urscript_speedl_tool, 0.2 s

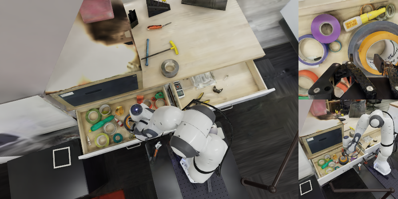R -70 1326 233, 0 100 -1, -99 0 -12, 47. Camera 1269, 0 96 29, 100 0 0

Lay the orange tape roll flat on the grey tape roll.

speedl(in_tool([0.004, -0.006, 0.039, 0.00, 0.00, 0.00]), a=5)
rq_move(120)
